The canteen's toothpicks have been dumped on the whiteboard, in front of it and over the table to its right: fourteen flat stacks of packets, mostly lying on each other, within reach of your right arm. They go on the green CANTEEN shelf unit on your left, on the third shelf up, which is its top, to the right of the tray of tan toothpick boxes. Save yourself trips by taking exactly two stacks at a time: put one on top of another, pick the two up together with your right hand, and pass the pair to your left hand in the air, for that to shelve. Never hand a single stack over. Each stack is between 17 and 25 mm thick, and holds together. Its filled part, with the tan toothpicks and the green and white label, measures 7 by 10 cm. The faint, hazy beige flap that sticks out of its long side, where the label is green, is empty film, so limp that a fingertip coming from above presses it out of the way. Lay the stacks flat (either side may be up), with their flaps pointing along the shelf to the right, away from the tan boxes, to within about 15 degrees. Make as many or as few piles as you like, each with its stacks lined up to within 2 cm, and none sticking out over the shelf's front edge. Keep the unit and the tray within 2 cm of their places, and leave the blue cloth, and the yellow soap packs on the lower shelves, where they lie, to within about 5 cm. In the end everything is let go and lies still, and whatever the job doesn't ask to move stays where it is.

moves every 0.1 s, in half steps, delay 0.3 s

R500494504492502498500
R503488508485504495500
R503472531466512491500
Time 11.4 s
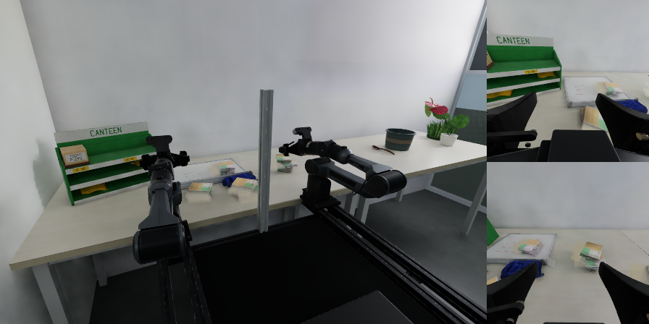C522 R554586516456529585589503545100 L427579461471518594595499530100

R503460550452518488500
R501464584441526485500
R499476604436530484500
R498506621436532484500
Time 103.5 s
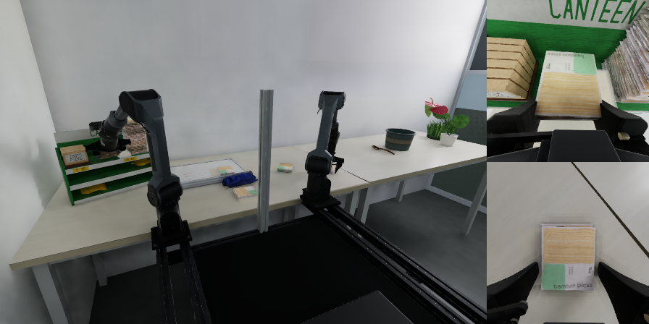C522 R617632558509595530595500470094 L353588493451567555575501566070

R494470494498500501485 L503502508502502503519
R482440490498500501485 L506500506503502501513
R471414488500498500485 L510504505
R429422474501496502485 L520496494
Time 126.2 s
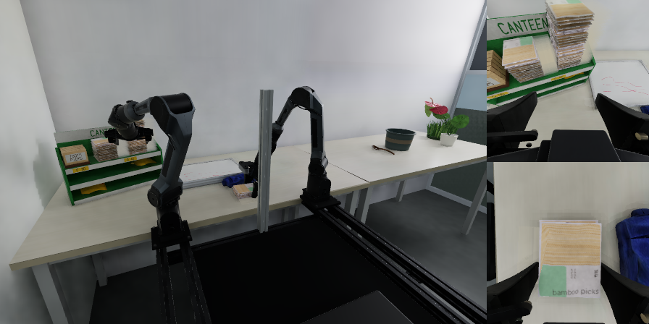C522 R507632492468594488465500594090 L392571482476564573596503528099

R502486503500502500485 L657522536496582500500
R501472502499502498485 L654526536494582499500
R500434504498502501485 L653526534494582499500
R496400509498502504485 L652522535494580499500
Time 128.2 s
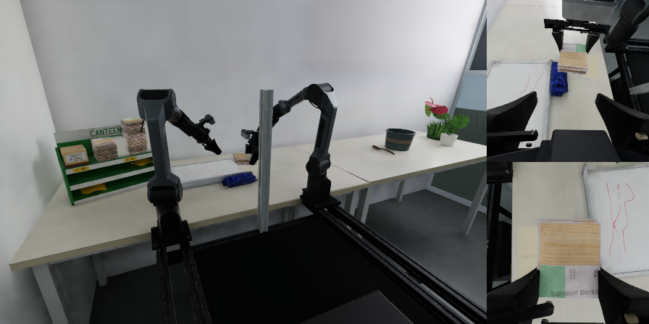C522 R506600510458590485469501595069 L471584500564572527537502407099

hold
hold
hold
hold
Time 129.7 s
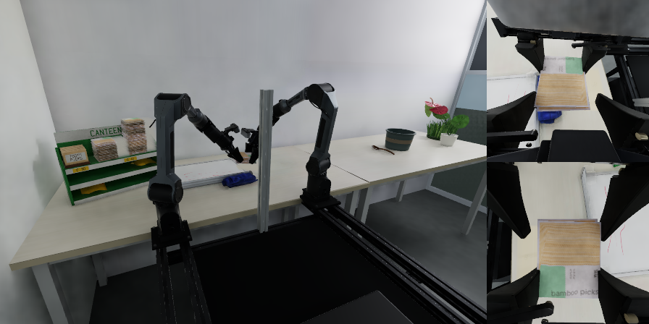C522 R506599510457589486469500595069 L497596505563576517528498404099

L498500508503496501485
L497500507503496501485
L497500507503496501485
L498500504503498501485
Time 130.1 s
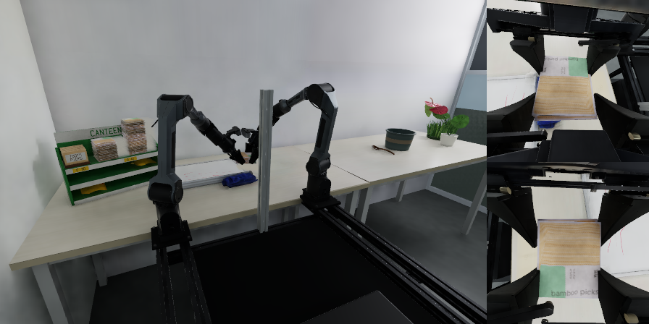C522 R506599510457589486469501595069 L498598506563576518529498404084

L500500500500498500485
L500500500500498500485
L500500500500498500492
L499500498500500500492
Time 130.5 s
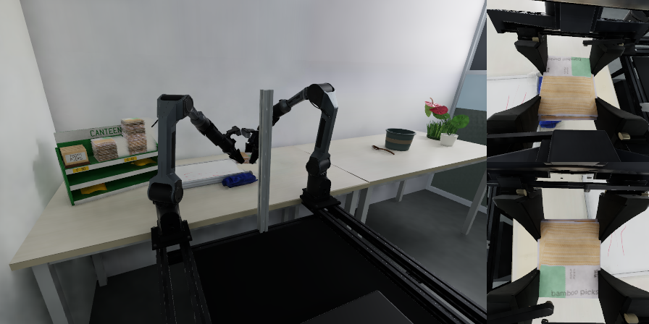C522 R506599510457589485469501595069 L498598507563576519530499405070

L499500498500500500492
hold
R500500500500500500532
R500500500500500500532
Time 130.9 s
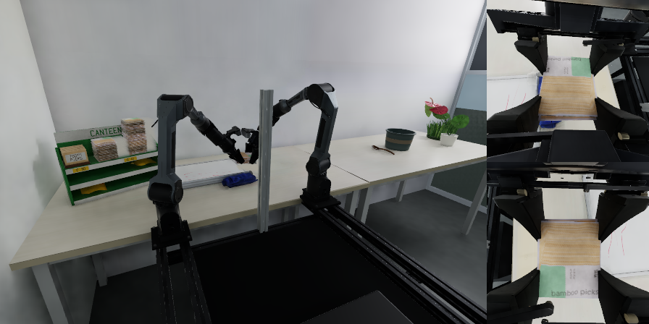C522 R506599510457589485469501595069 L498598507563576519530499405070

R500500500500500500521
L501496502
L501496502
L501496502
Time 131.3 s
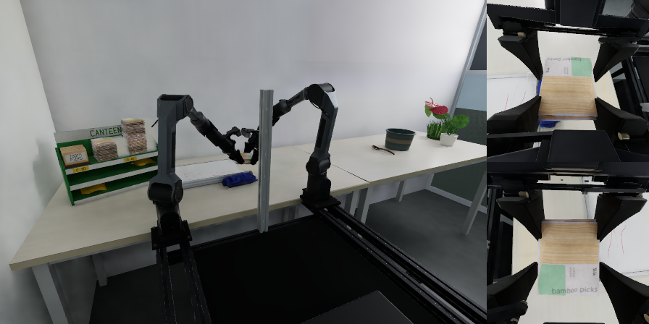C522 R506599510457589485469501595098 L498599507562576519531499405070

L501496502
L490482499
L478468495
R509498504 L446438485500496500490
R521494508 L418416474500492500490
R546488514 L383420464499472498490
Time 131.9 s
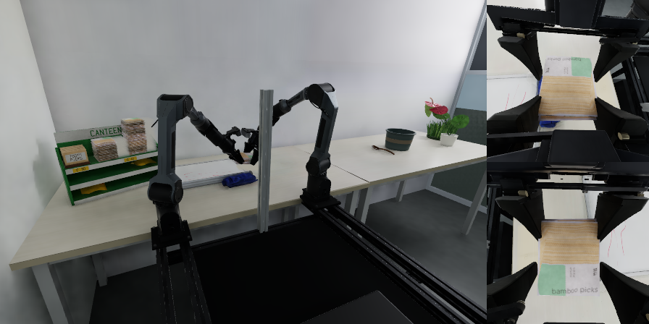C522 R506599510457589485469501595099 L497598507562576520531500405070

R569484516 L363438458499454498490
R567488510 L353460457499438498490
R554492504498494497500 L349476458499430498490
R534498498500494496500 L349482462502426499490
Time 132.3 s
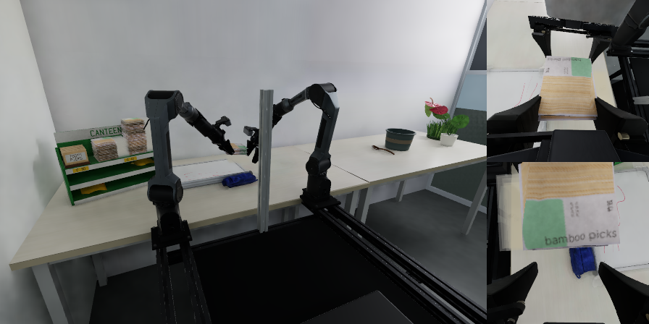C522 R510597513455589487472500596099 L483585504560575528539503408069

R520502494500494496500 L345480467503424498490
R512504493500494496500 L345478467504424500490
R509504492 L344478466504424500490
R507504493 L345480463504424500490
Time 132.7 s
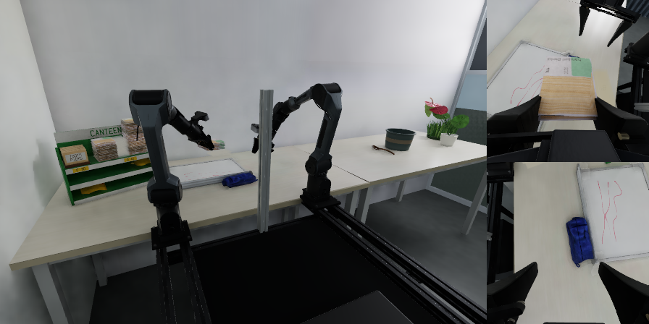C522 R517595515455589487472500596099 L459579496547574549570502429069

R507504493 L344480461504424500490
R506504494 L344480461503422498490
R504502495 L344478461503422498490
R502502496 L342478459504422500490
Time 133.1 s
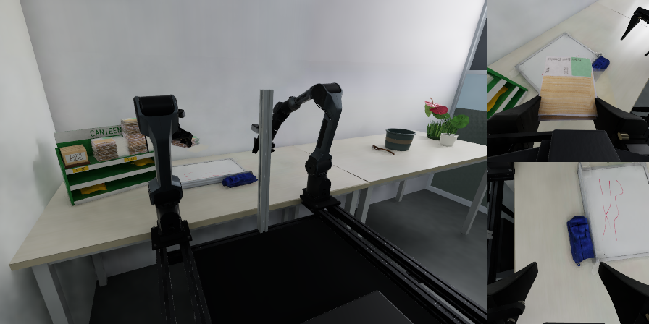C522 R517595515456589487471500596099 L434575491523571566593503464069

L340474459506424501490
L338466460508424502490
L335462459508422502490
L341466460507424500490
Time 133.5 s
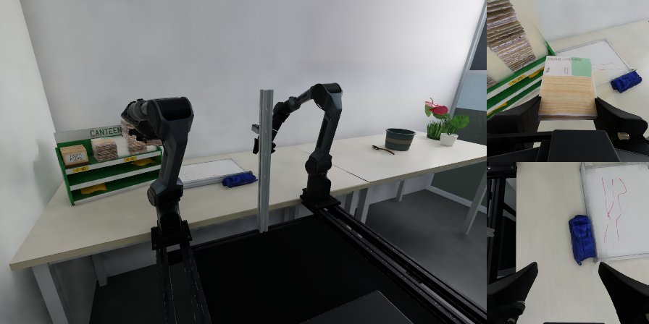C522 R518596514457589486470501595099 L410572484494570571600502506069

L345470460506426501490
L377476469504442502490
L407482476504458502490
L444488486502476503490
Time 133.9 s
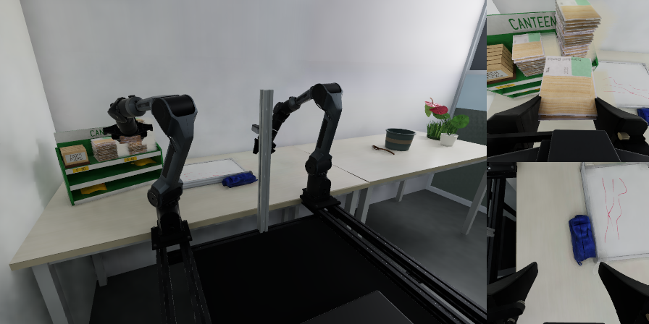C522 R518596514457589486470501595099 L386567478466568565589501546069

L467490492502488503490
L476492496500492504490
L479492497500494504490
L480492498500494504490
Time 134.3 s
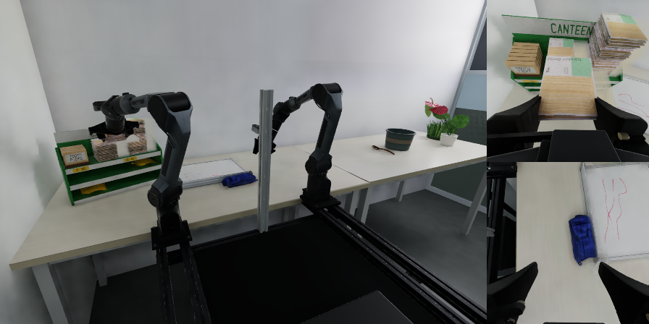C522 R518596514457589486470501595099 L374565475454568557578499563069

L481490500500496504490
L485492498
L490496499
L494498499
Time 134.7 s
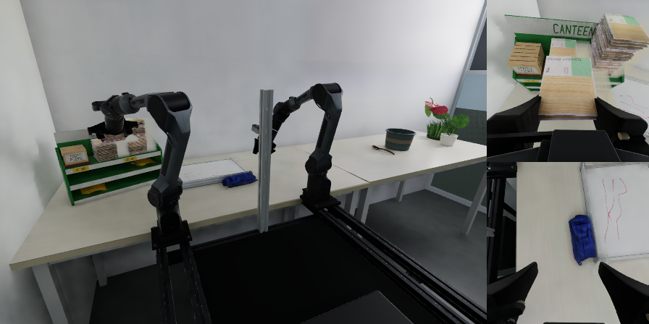C522 R518596514457589486470501595099 L373565474453568557577500564069

hold
hold
hold
hold
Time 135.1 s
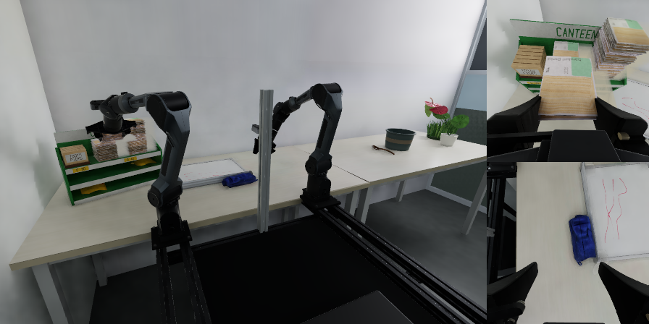C522 R518596514457589486470501595099 L371564474451567556576500565069

hold
L492502510
L482502521
L458504550501500502490
L439506576
L425506594
L419506600504500502490
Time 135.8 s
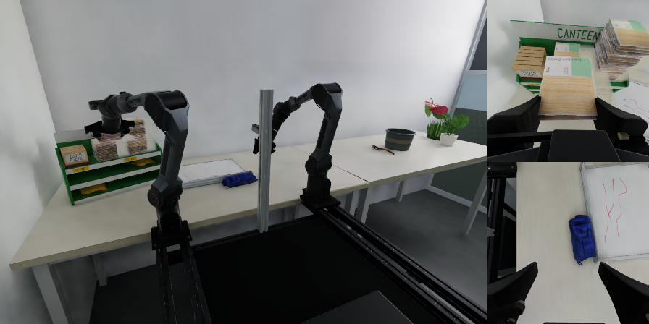C522 R518596514457589486470501595099 L368565476451567556575501566069

L431514586
L446524572
L469528545
L487526525
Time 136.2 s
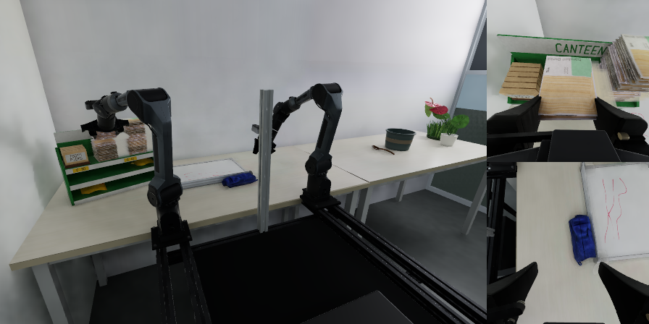C522 R518596514457589486470501595099 L356567490451567556575501566069

L499512513501502502520
L503502508503502501520
L508502505503502501513
L510506505
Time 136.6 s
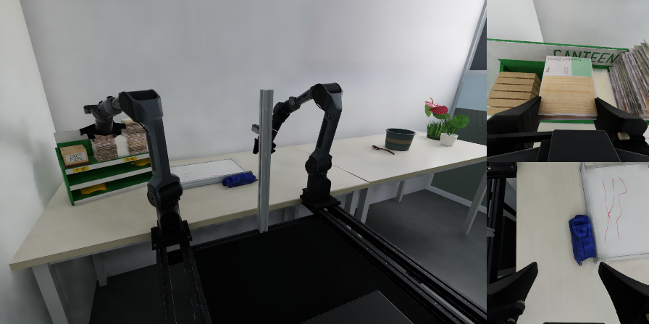C522 R518596514457589486470501595099 L349572497450567556575501566072

L511508503
L513510501
L513510501
L510510501
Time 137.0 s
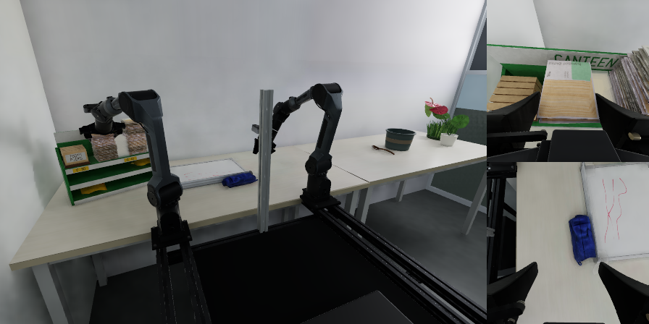C522 R518596514457589486470501595099 L348571498449564557575501566087

L515496490
L522480482
L546456452
L563440427
